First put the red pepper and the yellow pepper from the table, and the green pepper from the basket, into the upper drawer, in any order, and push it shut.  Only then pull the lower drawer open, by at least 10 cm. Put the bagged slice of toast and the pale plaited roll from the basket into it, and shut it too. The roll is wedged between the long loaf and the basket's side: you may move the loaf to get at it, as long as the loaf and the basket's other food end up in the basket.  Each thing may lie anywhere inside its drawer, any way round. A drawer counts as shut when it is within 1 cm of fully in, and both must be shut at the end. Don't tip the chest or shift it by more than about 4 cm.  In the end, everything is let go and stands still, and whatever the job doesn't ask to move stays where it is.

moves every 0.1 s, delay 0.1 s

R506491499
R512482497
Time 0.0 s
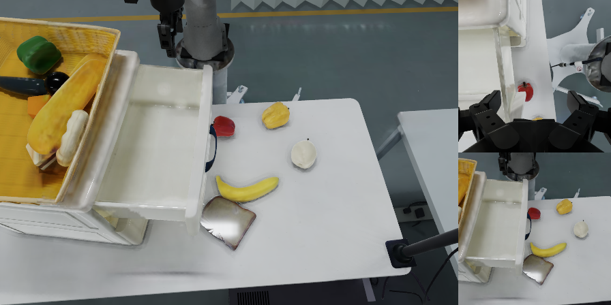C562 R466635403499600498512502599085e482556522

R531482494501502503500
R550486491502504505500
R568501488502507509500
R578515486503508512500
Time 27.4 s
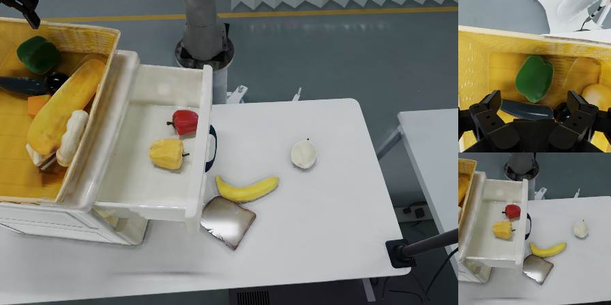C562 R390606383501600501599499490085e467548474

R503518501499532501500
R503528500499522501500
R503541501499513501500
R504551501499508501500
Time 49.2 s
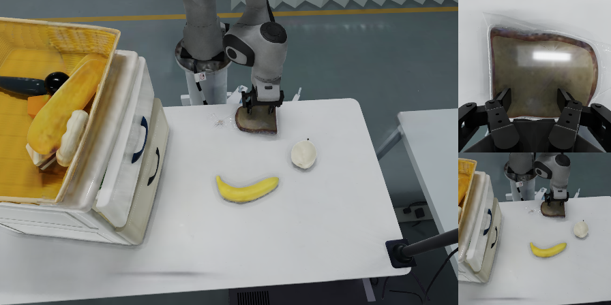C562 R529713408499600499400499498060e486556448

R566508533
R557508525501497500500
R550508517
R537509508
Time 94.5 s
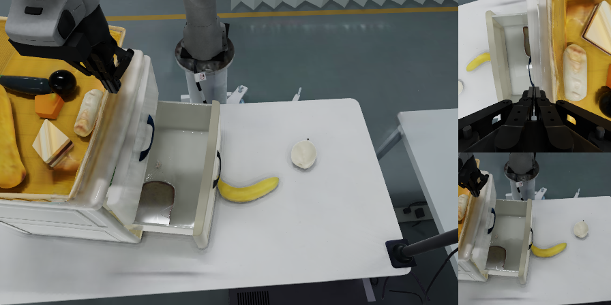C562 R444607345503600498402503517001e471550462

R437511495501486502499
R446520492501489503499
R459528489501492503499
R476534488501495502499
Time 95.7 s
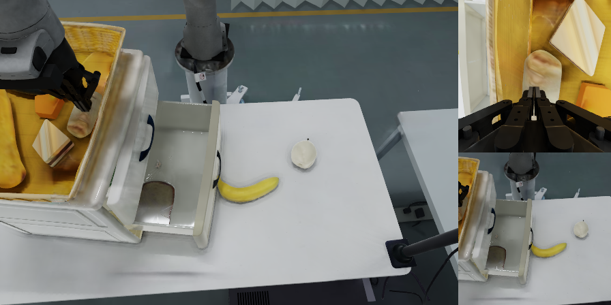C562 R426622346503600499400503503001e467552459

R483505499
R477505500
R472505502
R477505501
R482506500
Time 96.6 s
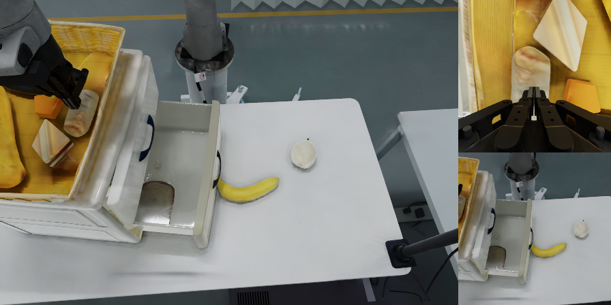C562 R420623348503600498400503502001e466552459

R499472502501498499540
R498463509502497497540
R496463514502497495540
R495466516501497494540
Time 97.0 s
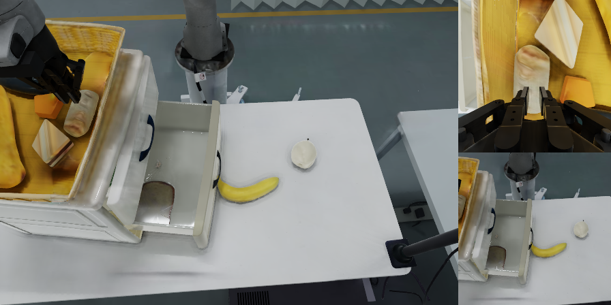C562 R419617349503600499400503501021e466552459

R496476511500498495538
R499486506500499496527
R502492502500499497515
R503495500
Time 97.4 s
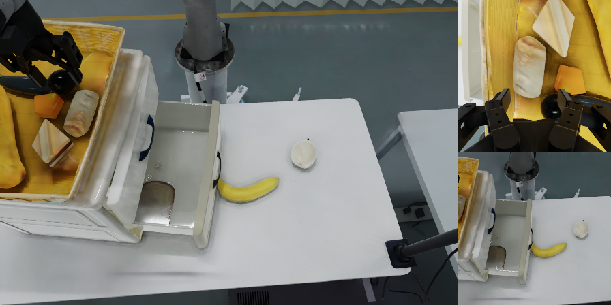C562 R418611352506600499400506499061e465551460

R503495500
R503495500
R501495500
R500496499
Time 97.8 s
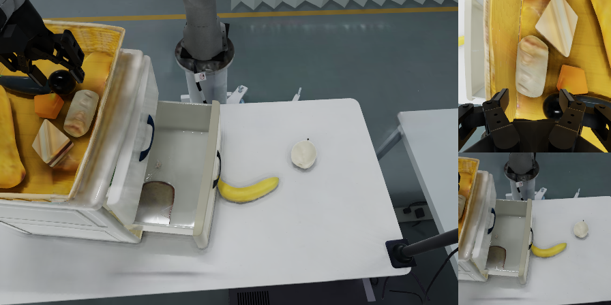C562 R418611352508600500400508498065e465551460

R499498499
hold
R499502499
R499502499
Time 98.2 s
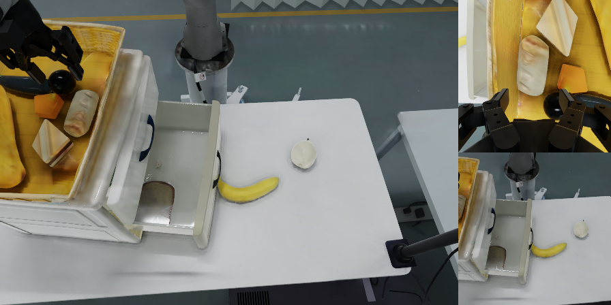C562 R418610352508600499400508498065e465551460

R499502498
R500502498
hold
hold
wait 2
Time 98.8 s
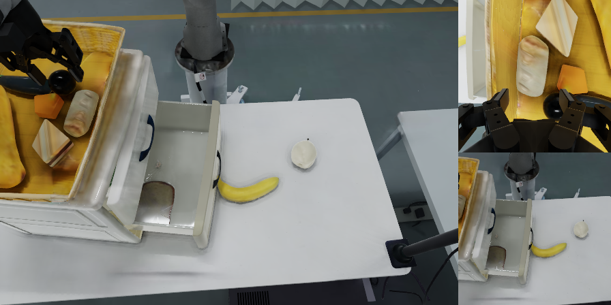C562 R418610352508600500400508498065e465552460

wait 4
R507510492500502503460
R514521483500503506460
R517531478500504508460
R518538478501505509460
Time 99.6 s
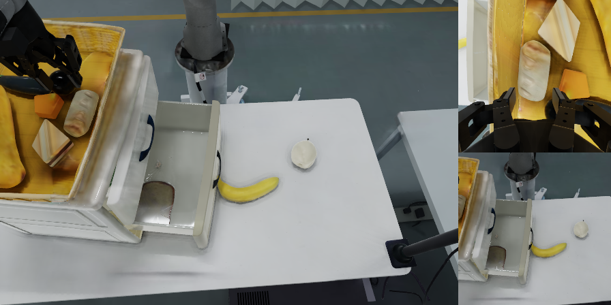C562 R420612349508600499400508498041e465552459

R510538489502504509466
R502534498502503507479
R496522505501503506493
R494511507500503506500
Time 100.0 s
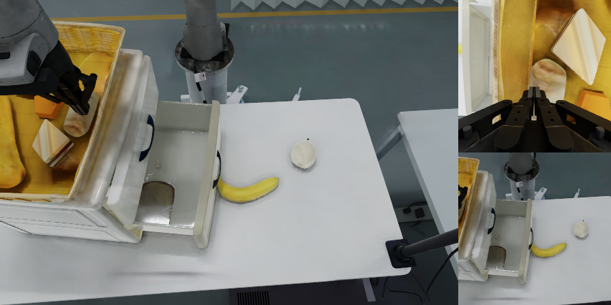C562 R426622343505600500400505500001e466553455

R493508508500503506500
R493508508500503506500
R489507510501503506499
R484507511501502506499
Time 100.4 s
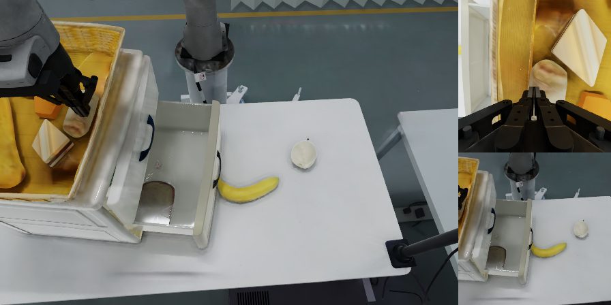C562 R425622343504600499400504500001e466553455

R482507512501502504499
R479507513501502504499
R482507512501501503499
R487507511501500503499
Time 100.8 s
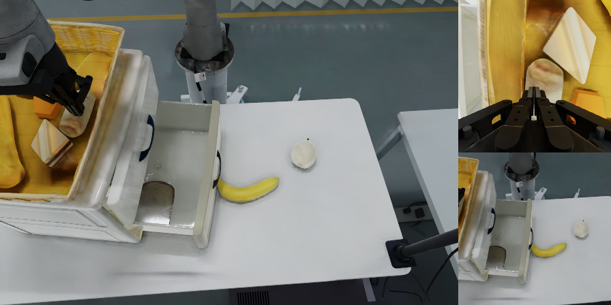C562 R422622343502600499400502502001e465553456

R492507509501500503499
R494507509501499503499
R497496509501499503499
R500486509501499503499
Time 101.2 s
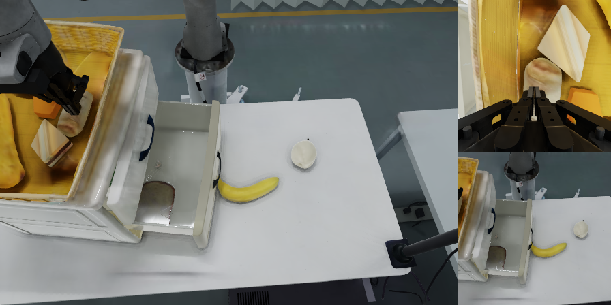C562 R420623344502600499400502503001e465553456

R500475514501498500540
R501465519501497497540
R499462522501496495540
R498464520500496494540
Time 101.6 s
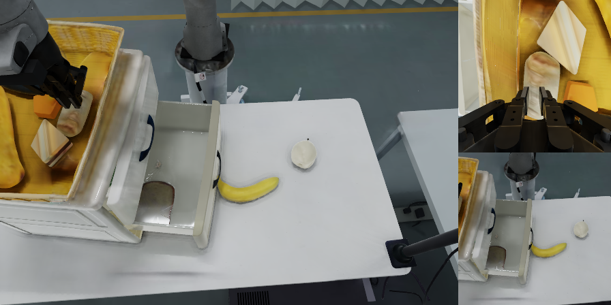C562 R420618347502600500400502502021e465552457

R500475513500497494539
R503485507500498495527
R506492502500498496516
R507495500499499496500
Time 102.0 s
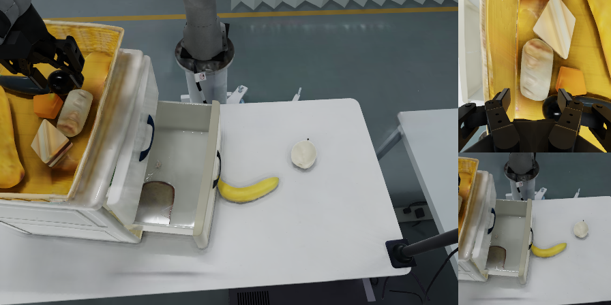C562 R418612351503600501400503500063e466552460

R507495500499499496500
R507495500499499496500
R505495500500499497500
R503496501
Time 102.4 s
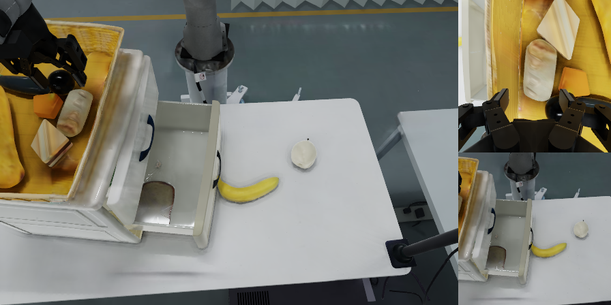C562 R419611351506600500400506499065e465552460

R501497500
hold
hold
hold
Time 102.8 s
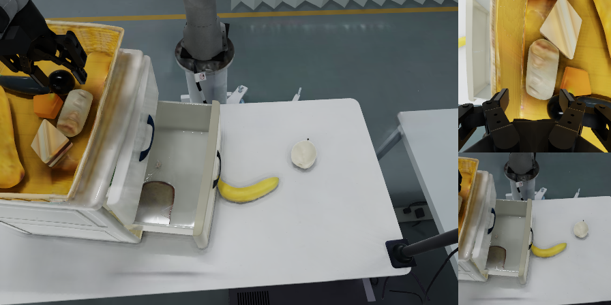C562 R420610351507600500400507499065e465552460

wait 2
R499519498500506500500
R498536496500513500500
R497548496500513500500
R497554497500510500500
R498548499500507500500
R498540500499505501500
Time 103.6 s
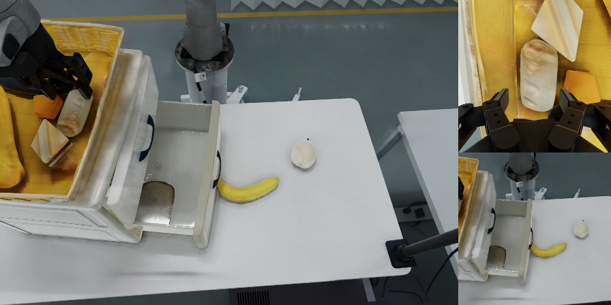C562 R419622350508600500401508506065e465552459

R499525501499505501500
R500513501499504501500
R501506500499504501460
R501504500499504501460
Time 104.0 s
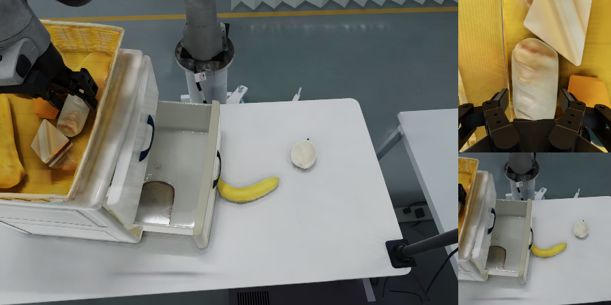C562 R418629350508600501401508508064e464552458

R501504500499504501460
R501505501499503501460
R501504501499502501460
R502503501499502501460
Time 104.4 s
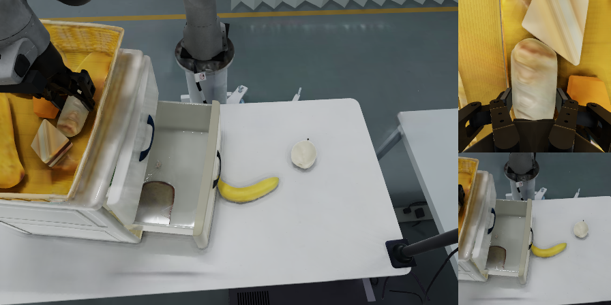C562 R418629350508600500401508509053e464552458

R502503501
R502503501
R503489501
R505475501
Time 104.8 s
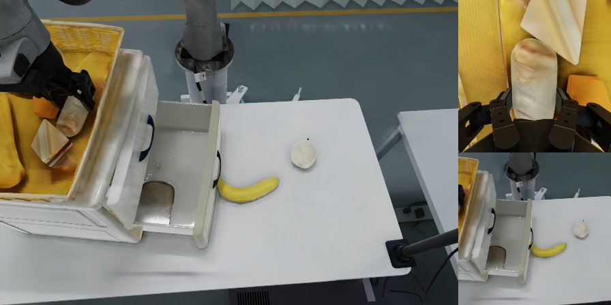C562 R418629350507600499401507511053e465552458

R506465501
R507458501
R506465501
R504476500
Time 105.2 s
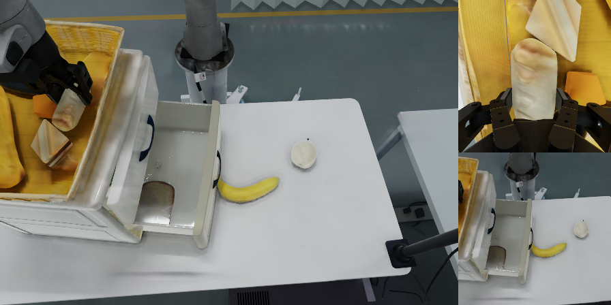C562 R419622350507600498401507511053e465552460

R503487500
R503493500
R503494501
R503494500
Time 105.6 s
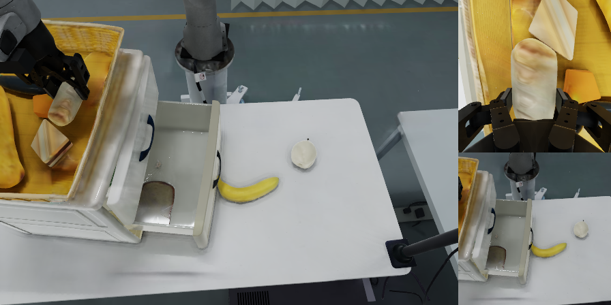C562 R419619350507600498401507511053e465551460

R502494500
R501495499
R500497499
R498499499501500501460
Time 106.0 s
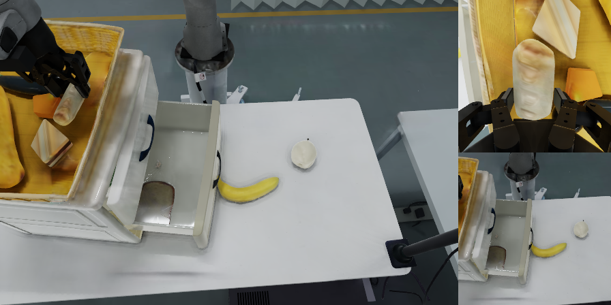C562 R420617350507600499401507511046e466551460

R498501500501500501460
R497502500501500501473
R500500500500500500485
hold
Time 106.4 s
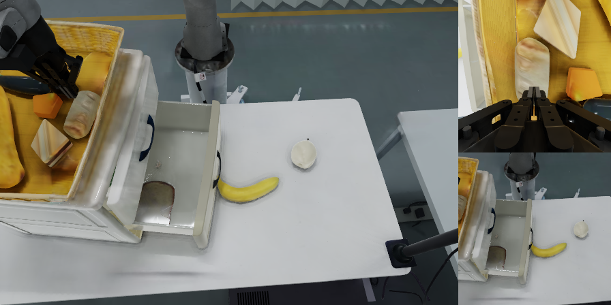C562 R421617350507600499401508511001e466551460

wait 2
R506503492500499503499
R512507483501498506499
R513513480501498507499
R512518479501498507499
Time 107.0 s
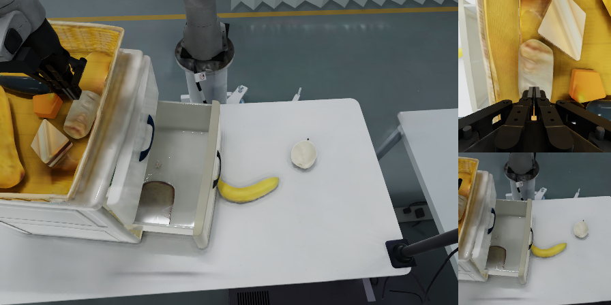C562 R423617349506600500401506510001e466552459

R505521484500499506499
R498522491500499504499
R495516496499499503499
R494510500
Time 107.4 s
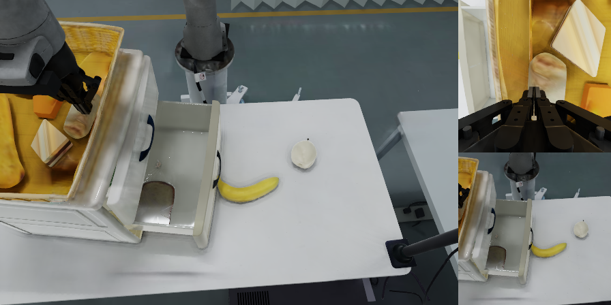C562 R426622344502600501400502509001e466553456

R495508501
R495508501
R489508503
R483508505
R477507507
R473507510
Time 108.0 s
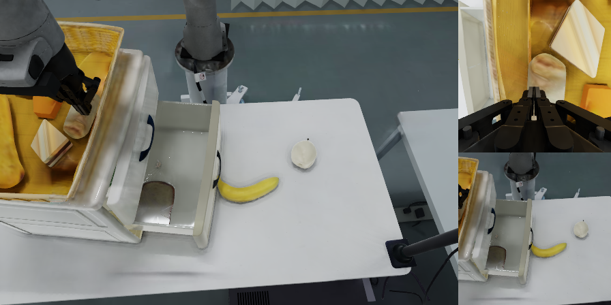C562 R425622344502600500401502510001e466553456

R476508509
R483508507
R489508505500497502499
R492508504500497502499
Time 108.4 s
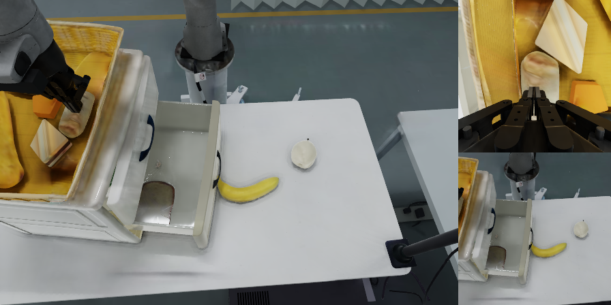C562 R421623345502600500401502512001e466553456

R494494505500497502540
R496479505500497502540
R493469509500497501540
R490461513500497501540
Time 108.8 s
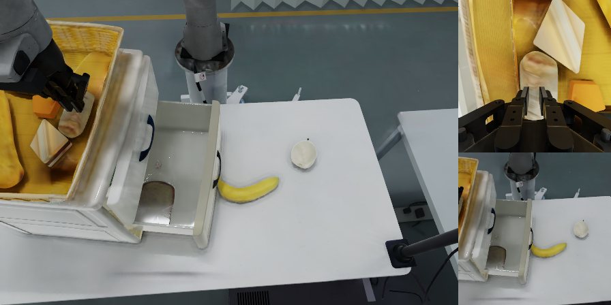C562 R420621346501600500401501511021e465553456

R491468512499497501537
R493479510499497501526
R496489508500498500514
R498495507
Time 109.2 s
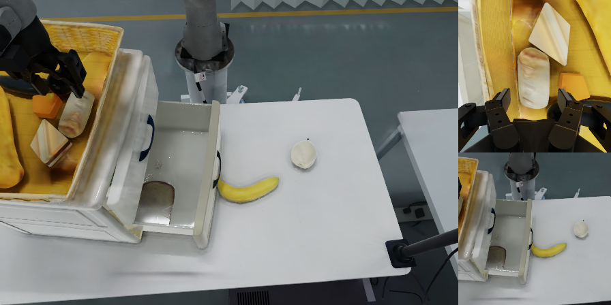C562 R418613347500600499401500511063e465552458

R499497506
R498496505
R498496504
R499496503
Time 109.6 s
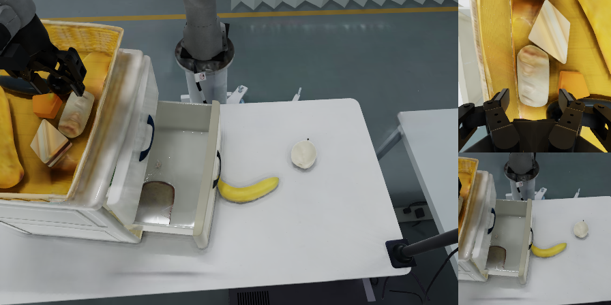C562 R418613348501600500401501510064e465552458

R500497502
R502498501
R502499501
hold
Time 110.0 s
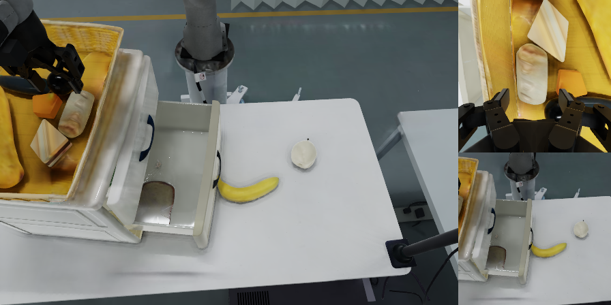C562 R418612349501600500400501509064e465552458

hold
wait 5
R502517497500499500500
R503532493500498501500
R502541492
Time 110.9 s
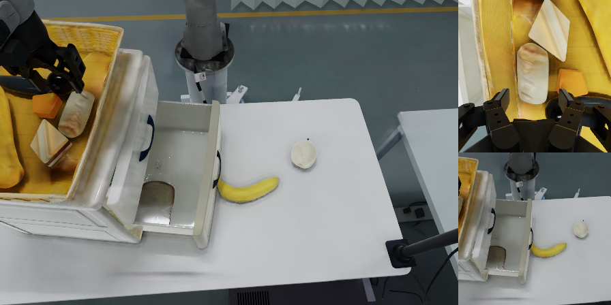C562 R418613349501600500400501509064e465552458

R501544493
R499540494
R497535495
R496528495
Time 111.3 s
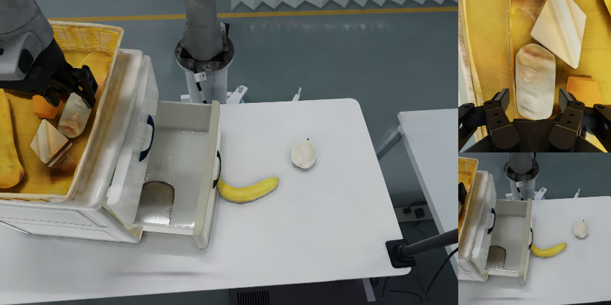C562 R419625348500600501400500508064e466552458

R495523495
R495515495
R497511495
R498508494
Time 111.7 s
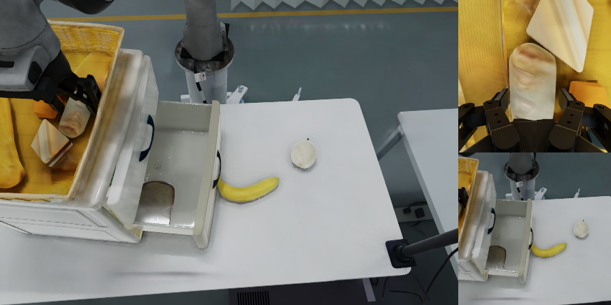C562 R418630348500600501400500508064e465552458

R498507494
R498507494
R498507494
R498506494
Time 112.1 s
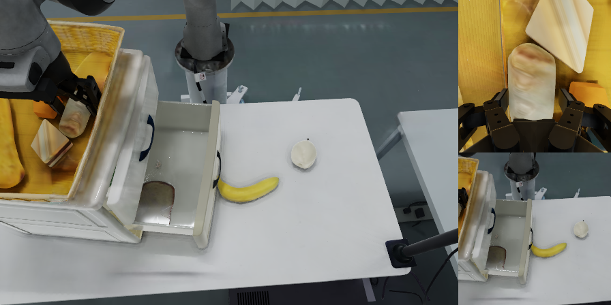C562 R418630348500600501400500507064e465552458

R499505496
R500503497
R500502498
R500502498
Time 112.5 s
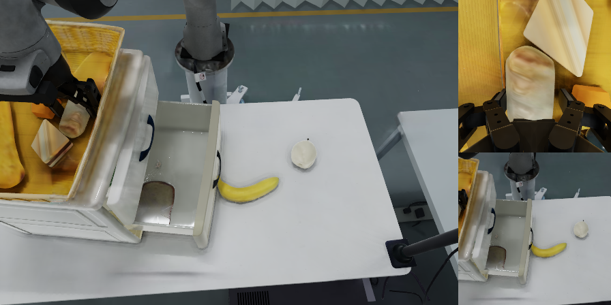C562 R418631347499600500400499507064e465553457

R500501498500500499460
R500501498500500499460
R500500498500500499460
R500501499500500499460
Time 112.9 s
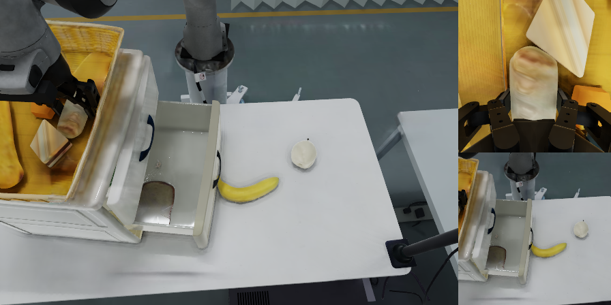C562 R418631347499600500400499507053e465553457

R500501499500500499460
R500501499500500499460
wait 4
R500496500
R500490500
R500486500
R500481501
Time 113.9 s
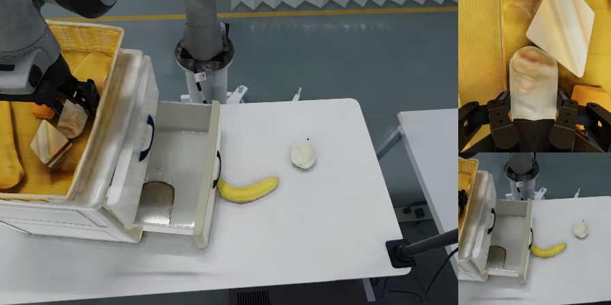C562 R418631347499600500400499507053e465553457

R501481500
R503483500
R504486500
R504488501
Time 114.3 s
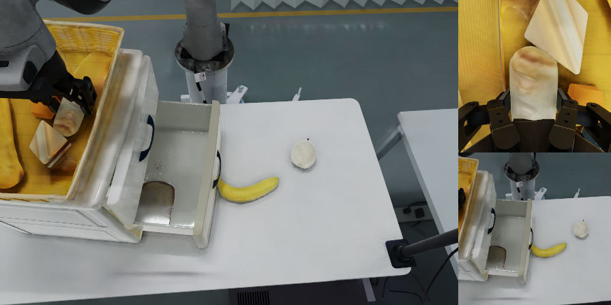C562 R417629347499600500400499507053e465553457

R504489501
R504489501
R504490500
R503493500
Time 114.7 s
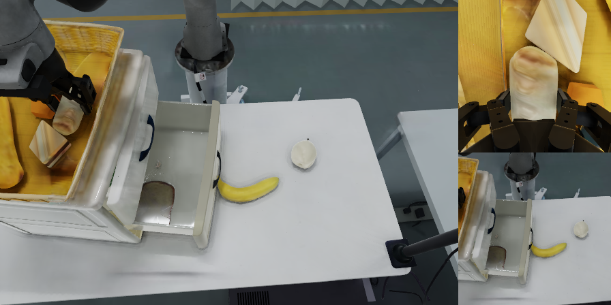C562 R417628347499600500400499507053e465553457

R503496500
R502499501
hold
hold
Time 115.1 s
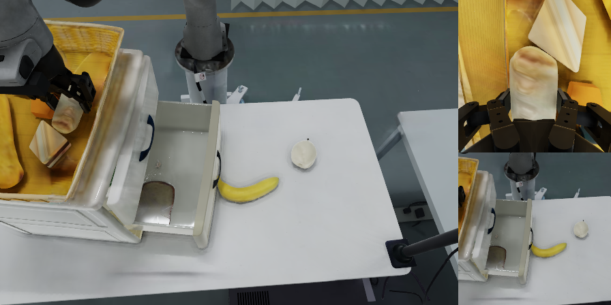C562 R418626347500600500400500507053e465553457

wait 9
R502484501
R504468501
R512454499
R518445497
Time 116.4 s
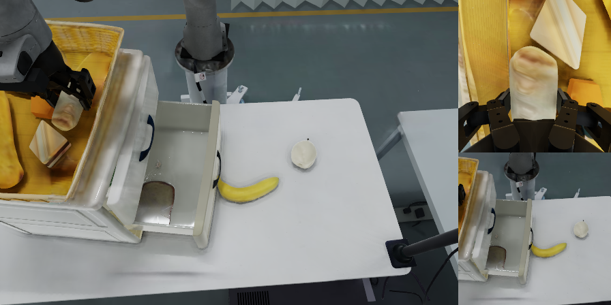C562 R419623348501600501400500507053e466552458

R535451490499507502490
R550461484500514504490
R562481476500523506490
R567496471501528509490
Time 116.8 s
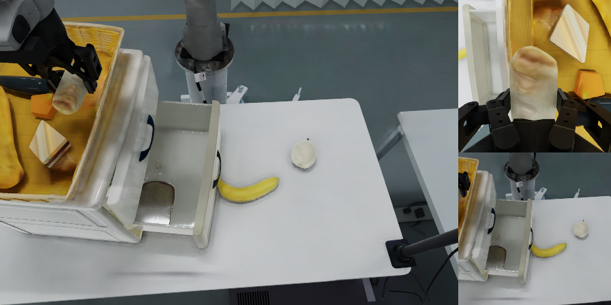C562 R430609346500600499401501513053e468551459

R561512469501532512490
R554522467500535513490
R542537464498537514490
R533549462497537514490
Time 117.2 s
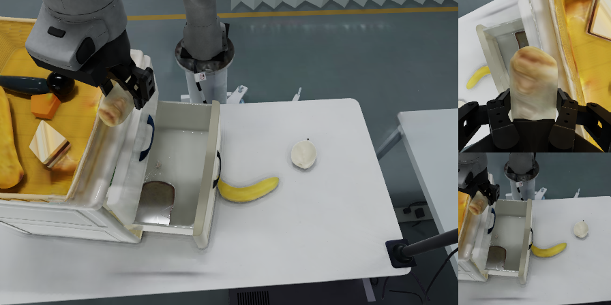C562 R451610340495600501408495538053e472552457

R522561464496536514490
R516568467495534514490
R509573472495529513490
R506574476495525512490
